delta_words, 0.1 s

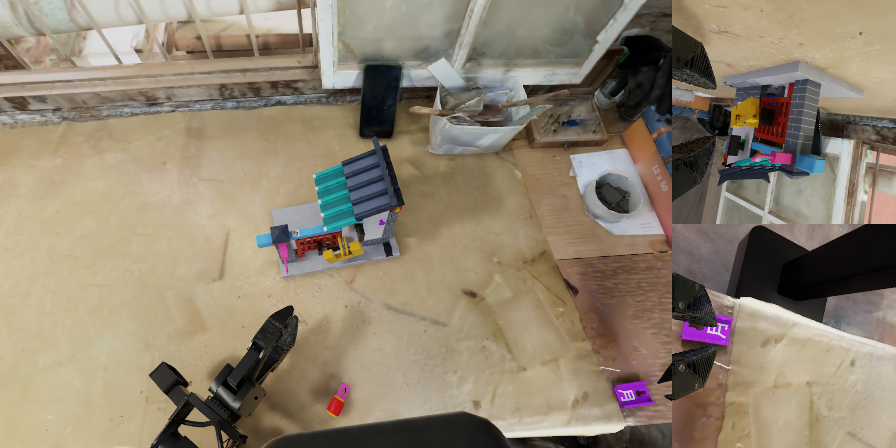R 528 648 2, -57 81 -12, -29 -7 95, 20. L -70 637 114, 55 10 83, -6 -98 16, 45. Camera 718, 0 91 40, 100 0 0

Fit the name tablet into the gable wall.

R right 17 down 17 near 18 tipnear 3 cw 7 tipright 5 close 1 L right 0 open 1
